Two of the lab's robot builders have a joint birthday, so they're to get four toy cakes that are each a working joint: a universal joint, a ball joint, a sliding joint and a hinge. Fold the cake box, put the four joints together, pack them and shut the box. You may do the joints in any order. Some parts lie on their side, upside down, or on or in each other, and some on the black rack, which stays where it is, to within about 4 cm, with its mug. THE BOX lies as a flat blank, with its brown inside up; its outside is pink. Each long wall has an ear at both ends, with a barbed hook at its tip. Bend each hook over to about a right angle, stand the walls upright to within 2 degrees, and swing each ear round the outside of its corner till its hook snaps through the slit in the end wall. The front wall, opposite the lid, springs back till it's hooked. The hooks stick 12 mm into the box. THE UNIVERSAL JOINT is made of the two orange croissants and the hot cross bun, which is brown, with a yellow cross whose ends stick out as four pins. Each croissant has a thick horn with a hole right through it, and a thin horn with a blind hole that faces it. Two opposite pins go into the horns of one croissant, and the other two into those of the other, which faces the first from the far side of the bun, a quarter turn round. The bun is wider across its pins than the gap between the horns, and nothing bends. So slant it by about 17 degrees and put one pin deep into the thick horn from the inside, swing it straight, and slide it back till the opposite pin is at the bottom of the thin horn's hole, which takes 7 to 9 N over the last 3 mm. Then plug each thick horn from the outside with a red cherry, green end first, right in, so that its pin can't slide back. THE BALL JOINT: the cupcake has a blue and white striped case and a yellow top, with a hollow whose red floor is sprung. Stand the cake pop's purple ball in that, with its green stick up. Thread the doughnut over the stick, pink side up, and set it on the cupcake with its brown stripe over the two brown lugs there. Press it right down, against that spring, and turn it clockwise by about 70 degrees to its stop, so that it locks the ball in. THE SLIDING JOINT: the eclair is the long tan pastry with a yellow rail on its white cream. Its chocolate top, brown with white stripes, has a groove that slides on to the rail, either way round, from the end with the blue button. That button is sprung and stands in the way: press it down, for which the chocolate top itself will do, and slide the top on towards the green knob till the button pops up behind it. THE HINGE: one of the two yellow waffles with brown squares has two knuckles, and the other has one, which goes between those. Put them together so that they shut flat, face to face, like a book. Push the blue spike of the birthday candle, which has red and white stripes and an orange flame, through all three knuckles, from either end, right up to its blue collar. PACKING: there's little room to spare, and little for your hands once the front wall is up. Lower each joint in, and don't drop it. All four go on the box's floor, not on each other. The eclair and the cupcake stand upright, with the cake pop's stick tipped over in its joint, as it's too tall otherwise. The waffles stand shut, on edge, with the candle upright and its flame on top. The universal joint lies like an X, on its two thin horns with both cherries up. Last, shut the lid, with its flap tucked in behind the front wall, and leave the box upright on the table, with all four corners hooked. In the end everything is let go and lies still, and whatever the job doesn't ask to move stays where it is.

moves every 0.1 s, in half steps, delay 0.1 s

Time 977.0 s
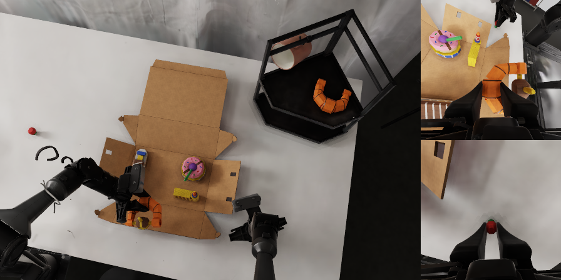C574 R534812272500600500596500529021 L456794289562574475497470405036

R511440515511508493490 L490450521539506490490
R523452530519514486490 L488444521543506490490
R531468549530518483490 L486444521545506490490
R538474566538518480490 L484444521545504492490
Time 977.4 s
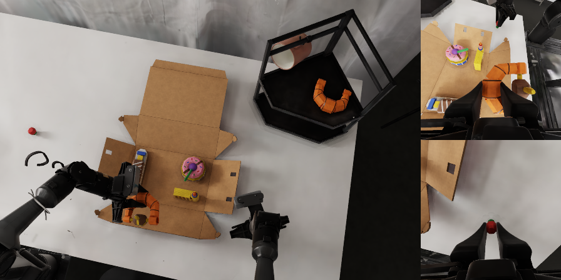C574 R536805275505600505597494524021 L454785292566574489493491401036

R532472580546518480490 L482442520547504493490
R526468583550518483490 L482440520547504493490
R516464580551514489490 L480440518547504493490
R511462577551512493490 L480440518547504493490
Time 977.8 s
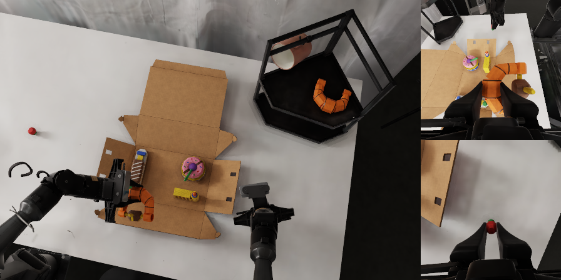C574 R541802288516595528598481511021 L452776294569572505490516402036

R498456578551508497490 L478440516547502494490
R490452577552506501490 L476438516547502494490
R479446574552504507490 L475436514547500494490
R469442571553500511490 L475436512547500494490
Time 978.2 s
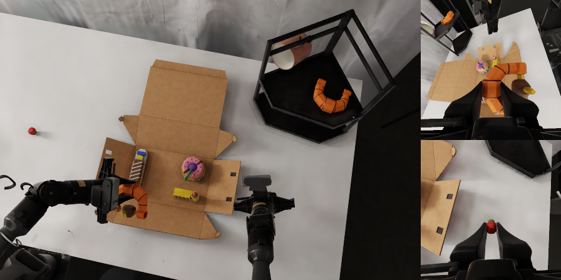C574 R540797300518585550598479501021 L449766296573566520489540409036

R455440566551496517490 L481456508532500497490
R448438561550492521490 L489476507518498500490
R437438552546488525490 L495490508508498501490
R429436545543486528490 L495496506
